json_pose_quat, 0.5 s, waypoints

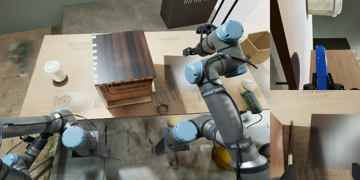R 375 -373 407, 47 -2 -88, -3 -100 0, 88. L 144 523 50, 91 -41 0, 0 0 100, 17. Camera -162 -15 1014, 48 -3 -88, -6 -100 0
{"right": {"position": [0.375, -0.373, 0.407], "rotation": [0.006, 0.970, -0.016, 0.244], "gripper": 0.088}, "left": {"position": [0.144, 0.523, 0.050], "rotation": [0.592, 0.595, 0.384, 0.384], "gripper": 0.017}}

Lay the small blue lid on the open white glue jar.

{"left": {"position": [0.247, 0.574, 0.213], "rotation": [0.645, 0.646, 0.290, 0.287], "gripper": 0.000}}
